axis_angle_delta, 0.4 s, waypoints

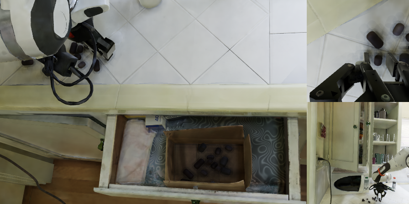R 624 -161 20, -1 0 -100, 84 55 0, 33. Camera 174 -311 711, 38 11 -92, -35 -90 -26

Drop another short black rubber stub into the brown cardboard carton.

position: 0.2 0.0 0.0; rotation: -0.37 -0.85 0.38 0.1; gripper: 3.0
